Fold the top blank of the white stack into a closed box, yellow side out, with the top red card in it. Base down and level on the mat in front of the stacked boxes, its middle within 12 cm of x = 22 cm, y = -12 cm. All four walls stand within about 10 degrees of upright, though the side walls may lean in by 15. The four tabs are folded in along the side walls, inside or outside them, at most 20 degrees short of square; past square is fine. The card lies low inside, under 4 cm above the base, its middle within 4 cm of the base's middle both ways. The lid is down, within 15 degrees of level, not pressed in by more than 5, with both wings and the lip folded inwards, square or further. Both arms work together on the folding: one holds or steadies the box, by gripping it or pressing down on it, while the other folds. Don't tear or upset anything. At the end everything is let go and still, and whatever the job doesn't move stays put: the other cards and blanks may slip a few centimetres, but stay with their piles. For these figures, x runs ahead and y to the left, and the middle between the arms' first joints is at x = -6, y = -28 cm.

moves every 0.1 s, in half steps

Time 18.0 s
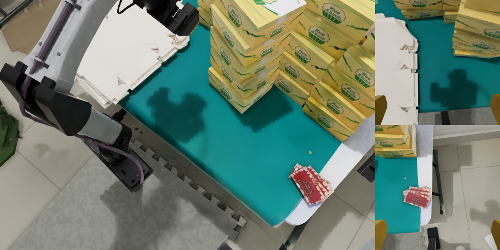C567 R591639282537586535571498429094 L493642377533589532572499431094

R489510497501492502500 L494508494496492498500
R477520493501482502500 L488516491491486493500
R460528487506470499500 L477522488487474489500
R453526479510462494500 L470520492488466484500
R447538474515454491500 L458528493486454480490
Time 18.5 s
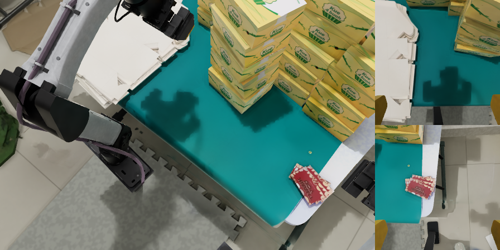C567 R585647278530587538578501437094 L488648375531590530580492441092

R445552475517446490500 L451538492481446476490
R453566491517438490494 L439550492476434475486
R463570508521432488494 L433556494474426472491
R478582534523422491490 L426562493473418470487
R488594549523414496493 L424564494473416470491
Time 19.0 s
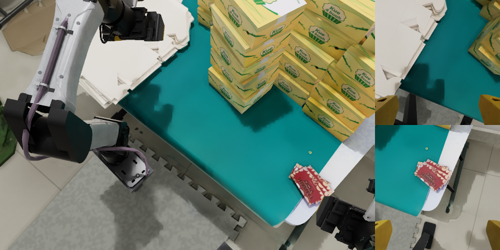C567 R579663274517584552592505462085 L474659375528591530595476482072

R495606569526404496487 L424564494471416468487
R497614576530400496490 L425564496471416468491
R504598577532406490487 L426570498470416469488
R511578577531412486491 L427576499468418470491
R518552569530428484491 L434568500470426474490
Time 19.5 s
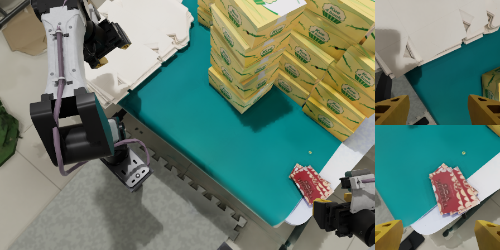C567 R580691287477576561597511523063 L454677373526593525579464549051

R525536562529442482495 L442560500474434476493
R531512551526460482500 L453542500483448480493
R527500542521472485500 L461534500488456484500
R513492525514484489500 L472514508497472490500
R506490513511492491500 L480496514503482498500
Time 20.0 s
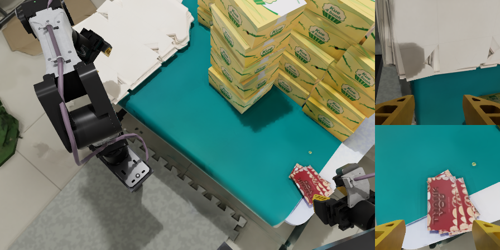C567 R582697292467572560590506543059 L444685373526594523557465574043

R506486510510496494500 L489492513506492499500
R504486511509498495500 L493492511506494499500
R504486511509498495500 L493492509503496498500
R504486511507498496500 L498492508
R504486511507498496500 L498492508
R504486511507498496500 L498492508
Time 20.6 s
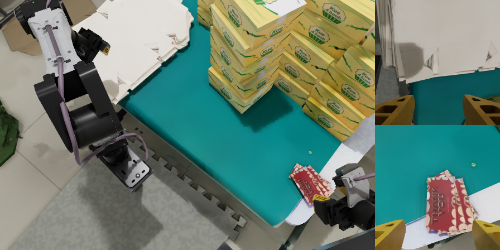C567 R582697292467572561590505544059 L443685374526593525555465576043

R506488510507498496500 L498492508
R505488509507498496500 L497492507
R506490506505500497500 L497492507
R505490504 L499494505
R505492504 L499496503
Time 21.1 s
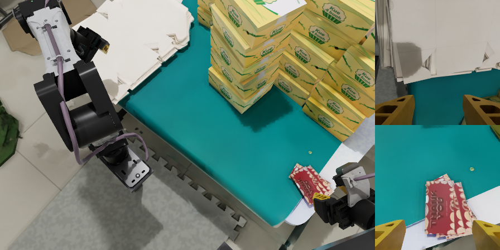C567 R582696293467571562590503544059 L443684375527593526554464576043

R505494501
R505496501
hold
hold
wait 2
R486518499497502507500 L498520489489496504500
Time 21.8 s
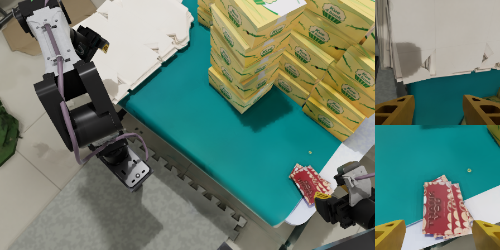C567 R583696293468571563590502544059 L443684375526593526554463576043

R472534500492504514500 L498540480477492509500
R459556506491502520500 L499558475467492520500
R447576509488504523500 L503570470461492528500
R446588511489502521500 L510584466453496535500
R444596512489502521500 L512594465448498541500
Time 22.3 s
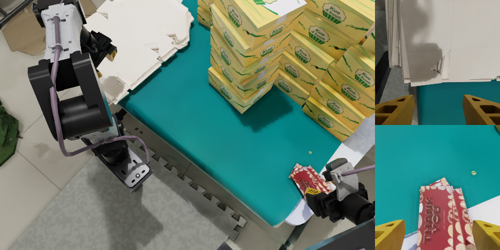C567 R580704298468571563589500546059 L446693374516598509557484580043

R453584507490502518500 L512594465449500540500
R461570500491504517500 L509586464453502538500
R468558494490504515500 L501568467464500533500
R469554488491504517500 L497556472473500528500
R470552485490502518500 L492546472482500520500
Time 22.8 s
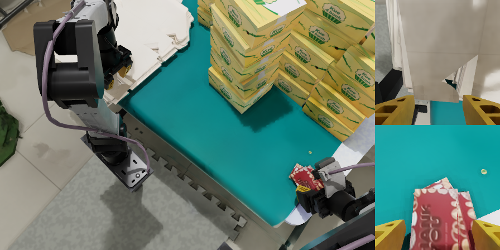C567 R579712301468571563589499545059 L450706371500599484560513579043

R469550484490502515500 L493542474486500515500
R474542483492502514500 L492540472488502512500
R475534482491502512500 L493538474490502511500
R486522488493502509500 L493528485495502508500
R497512495498502504500 L495518499501502506500
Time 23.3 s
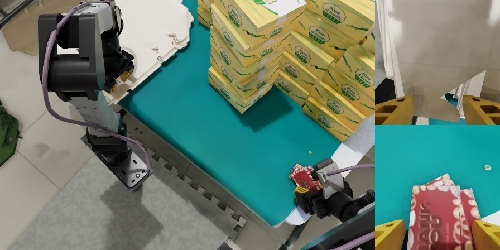C567 R579715301468571563589499545059 L450711371497599483559515579043

R496512493496502505500 L493514497501504506500
R493512492496502505500 L494512494501504506500
R493512492497502507500 L495512491499502505500
R493512492497502507500 L495512491499502505500
R493512492497502507500 L495512491499504505500
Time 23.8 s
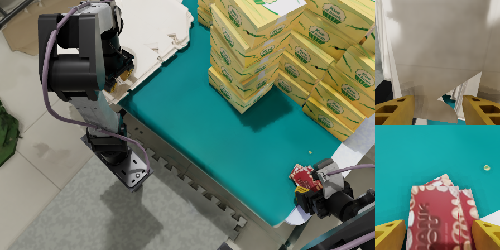C567 R579715301469571563589499545059 L449712372497599484559514579042

R493512492497502507500 L494512490499504505500
R491512493497502507500 L494512490499502505500
R492512495497500507500 L496510489497502507500
R492510495496500505500 L496510489496502505500
R492508495 L494510490496502505500
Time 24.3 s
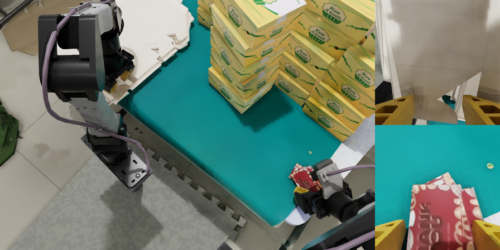C567 R578715301468571563589500545059 L449712372497599485559514579042

R496504498 L496510489496502505500
R495504496 L494510490496502505500
R496504498 L494510490496502505500
R496504498 L496510489496502505500
R498504497 L496510489496502505500
R498504497 L496510489496502505500
R498504497 L494510490496502505500
R498504497 L494510490496502505500
R498504497 L494510490496502505500
R498504497 L496510489496502505500
R498504497498500501480 L491498501500504504500
R498504497498500501480 L488488512506504506500
R499502498500500500491 L481498484499504505500
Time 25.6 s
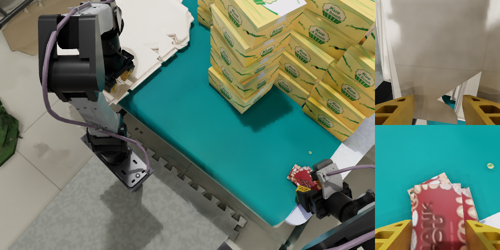C567 R578716301468571563589501545046 L449712372497599485560514579042

R499502498500500500495 L475508454492506507500
R499502498498500501495 L470510446492504507500
R499502498498500501494 L464510440491502505500
R499502498500500500504 L469508453491502505500
L478504467491502505500
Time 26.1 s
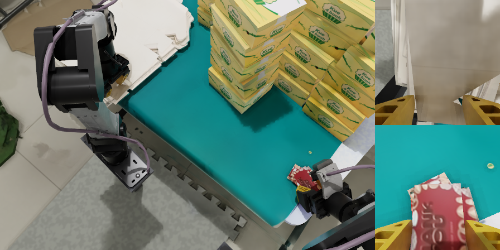C567 R578716301468570563589501545046 L446712369497599488559511580042

L485504474491504505500
L486504476491502505500
L486504476491502505500
L486504476491502505500
L487504475491502505500
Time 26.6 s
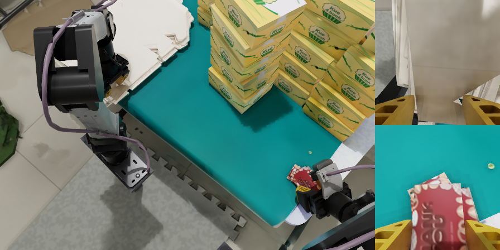C567 R578716301467570563589501545046 L446712369497599488560511579042

L487504475491502505500
L488504477491502505500
L489504478491502505500
L492504484493500504500
L496504486495500503500
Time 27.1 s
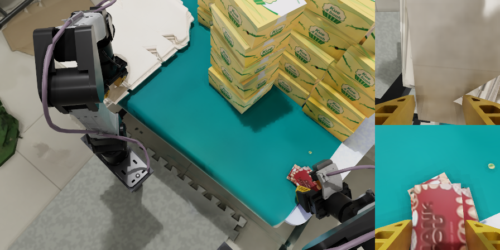C567 R578716301467570563589501545046 L445712367495599487560513579042

L496504486
L497504488
L498504489
L498504489
L499504491
L499504491
L499504491
L499504491
L499504491
L499504491
L499504491
L499504491
L499504491
R510488505501500495500 L490506476494504501500
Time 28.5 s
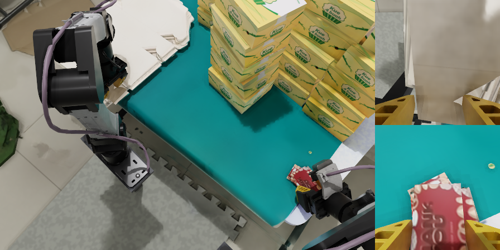C567 R578716301467570563589501545046 L444712367495599487560514579042

R521474511504500491500 L482508459494506501500
R521470511504500491500 L472510449491506501500
R519466512504500491500 L467510445493504500500
R522456513505500490500 L471510452493502500500
R523444514507500489500 L476510456492502502500
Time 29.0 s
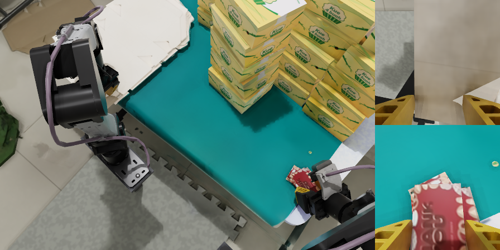C567 R577715300466571561589503545046 L439712360495599487559513579042

R527432518509500488500 L482492490498502504500
R532418523512500486500 L481476516504502507500
R536402529517500482500 L489468525508504505500
R536392532519500481500 L500460542515504498500
R533400532519500484500 L504448549521506492500
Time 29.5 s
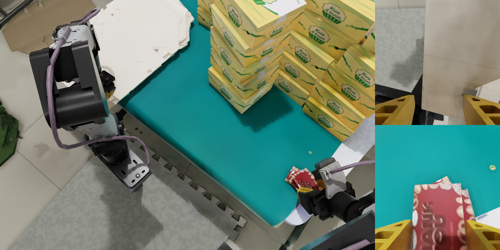C567 R577708298466574559589505545046 L437710355492598480560521577042

R529414529518500487500 L504440554526508489500
R525430527516500488500 L509460539529512478500
R523440526516500488500 L515482521527514467500
R516452523515500491500 L509488527540518457506
R510464520514500496500 L504486537552520450506
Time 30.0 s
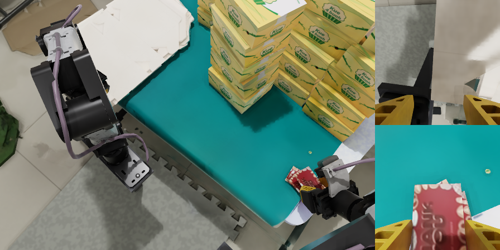C567 R577706298466574558589505545046 L435707353504599488563507578046

R510464520514500496500 L472470566574522448510
R510464520514500496500 L443456588591522450507
R510464520514500496500 L422456587598520453511
R510464520514500496500 L406456584604518459508
R510464520514500496500 L410460575599516466510
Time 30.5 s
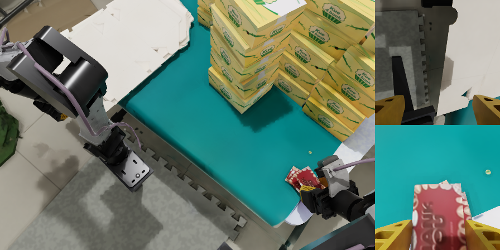C567 R577705298466573559589505545046 L422706356538589525552457573063

R511466519513500494500 L413460569593512472506
R512470516510500494500 L427462565585510479507
R506482510507500496500 L430468563581504487505
R503494505 L449484559573500489508
L459498553567496488506
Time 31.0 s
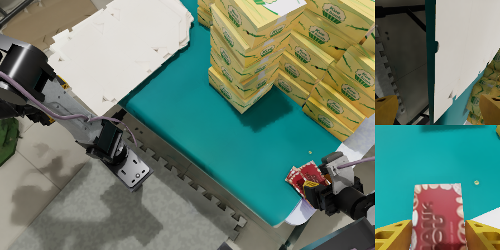C567 R578701300467571563589501545046 L416706360560561551536422551075

L468508547559492486507
L468516545553488487505
L473508540541488491500
L479498536532488495500
L471490534525488503500
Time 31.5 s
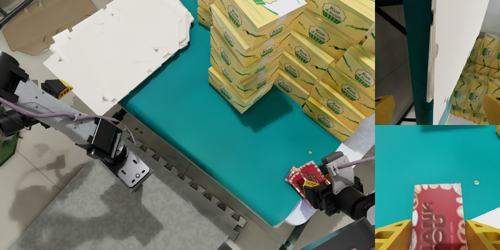C567 R578701300467571563589501545046 L419710361570539560520409536080

L466490532520488509500
L465492531518486510500
L465492531515486510500
L464492529515486510500
L465492528515488510500
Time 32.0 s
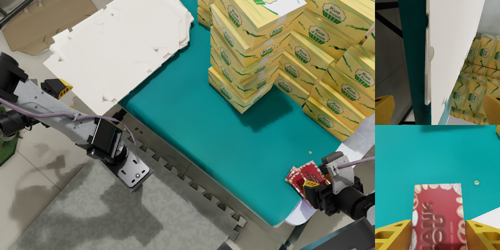C567 R578701300467571563589501545046 L418710362569538562520408533080

L467494527512488509500
L477496521510490505500
L488496514505494501500
L493498509
L496500505
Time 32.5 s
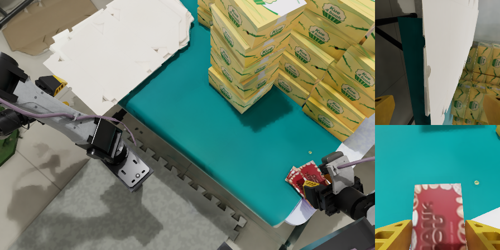C567 R578701300467571563589501545046 L414709365564537567522407530080

hold
hold
hold
R485500495498502504500 L514494508498498497500
R469500491496502505500 L529490517497496490500
R450496486494504506500 L547486528497498490500
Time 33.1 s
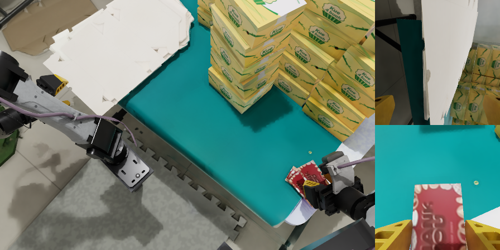C567 R578700300468571563590501544046 L415710366564536568521407530080

R430494481495504508500 L558484535498502492500
R409494480492506510500 L546482530499502498500
R396492479488508512500 L536484525498502501500
R379494489486508511500 L513490513499500503500
R372498497485510509500 L498494508499498503500
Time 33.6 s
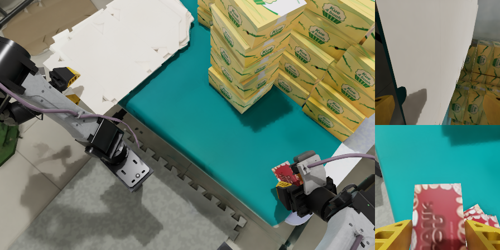C567 R558695299467572561589503545046 L423710372566536566522407529080

R370508517484510508500 L495494503499498503460
R377516532484512508500 L497494502499498503460
R384514563485512507500 L507492496488500500460
R393508586487512506500 L520490490476500498460
R394512592489514504500 L523484488466504509471
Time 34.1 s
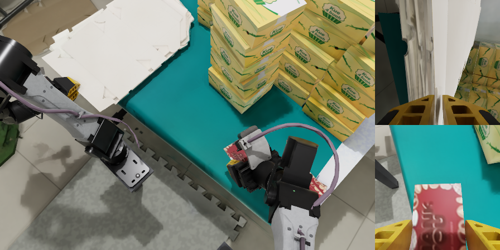C567 R530693313463572559585500553046 L422709372565539565523408532004

R397512597489514502500 L526478489459506518495
R395504601496512500500 L527484486453510526500
R394502603497510499500 L526486485451510532500
R391502603499508498500 L517484490453510538500
R390502604502508499500 L508482493456508543500
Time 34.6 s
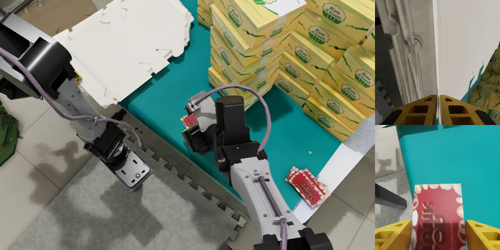C567 R503693334461572557583501556046 L425704374557566549547425546001

R390502601502506499500 L503480498461510547500
R389504599502504499500 L498474504464512549500
R400504590 L502474503469514549500
R409504581502504499500 L507476500472516550500
R429506564501504497500 L522488489474518542500
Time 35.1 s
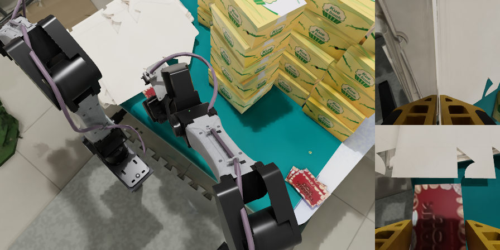C567 R481692351458571557581501558046 L429700376543585530570448548001

R443510553500502496500 L529496482475520536500
R469516530 L520502483480514526500
R485518514497502495500 L512504486485510518500
R498518504497502495500 L502504485489502513500
R499516505 L499502487493500509500
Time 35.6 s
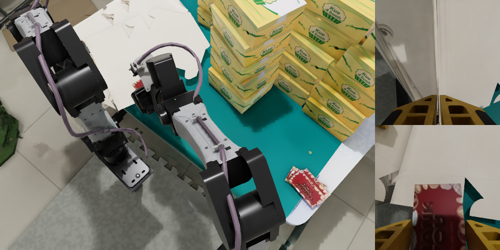C567 R474692357458572556581501559046 L434700376534593517582462542001

R498514504 L497500488495498508500
R498514504 L497500488495498508500
R498514504 L499500487495498508500
R498514504 L500500488497498507500
R499514503 L501500490
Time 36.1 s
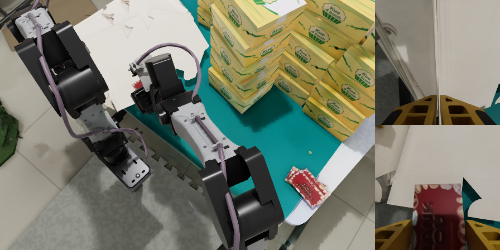C567 R473694357459572556581501558046 L434700375531594516583465542001

R501508502 L501502490
L501502495
L502502496
hold
hold
